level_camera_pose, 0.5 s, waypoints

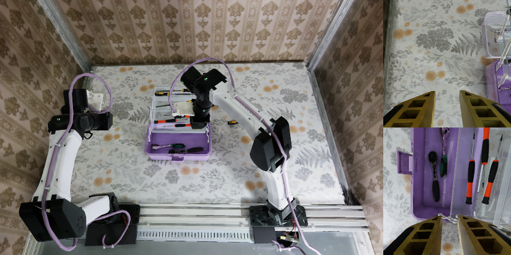R -23 777 451, -24 97 -1, -7 -1 100, 17. L -357 744 457, 2 82 57, 100 1 -4, 25. Camera 954, -4 87 49, 100 5 0
R494694363476597499493499600017 L411686364502582557600501496025

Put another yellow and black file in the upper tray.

R520695376479598502491496600017 L411686364501582557600501496026
